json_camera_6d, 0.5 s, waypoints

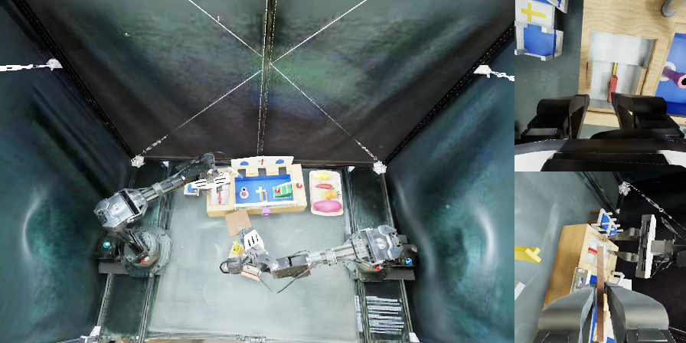R -58 213 1018, -55 -38 75, -20 -81 -55, 6. L -185 89 1192, -3 43 90, 98 -17 11, 26. Camera 1249, 3 -43 -90
{"right": {"position": [-0.058, 0.213, 1.018], "rotation": [-0.812, 0.453, -0.367, -0.199, -0.808, -0.555], "gripper": 0.006}, "left": {"position": [-0.185, 0.089, 1.192], "rotation": [-0.196, -0.885, 0.422, 0.980, -0.165, 0.109], "gripper": 0.026}}

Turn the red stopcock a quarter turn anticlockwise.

{"right": {"position": [-0.105, 0.144, 1.061], "rotation": [-0.839, 0.475, -0.266, -0.278, -0.794, -0.541], "gripper": 0.000}, "left": {"position": [-0.275, 0.063, 1.187], "rotation": [-0.430, -0.818, 0.381, 0.902, -0.378, 0.206], "gripper": 0.026}}
